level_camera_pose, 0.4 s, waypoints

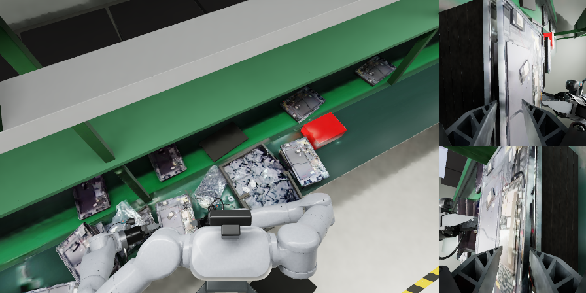R -139 1180 240, -84 53 6, 53 82 22, 25. L -295 1183 225, 81 42 41, 41 -91 10, 25. Camera 1292, -1 88 48, 100 1 0
R465795310416553506553582522025 L426796306581542541541409510025

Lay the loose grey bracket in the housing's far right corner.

R470794313416554507554581522030 L422795305581542541541409510030
